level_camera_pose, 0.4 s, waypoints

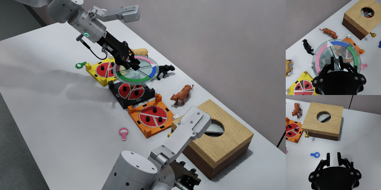R 92 565 340, 46 71 54, 76 0 -65, 21. L -24 549 689, 70 71 -5, -6 -1 -100, 14. Camera 717, 0 70 71, 100 0 0
R523641335546571554576500435021 L494637422570571495494499400014

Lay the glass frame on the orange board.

R523641335546571554576500435022 L503639410564571470458500409000
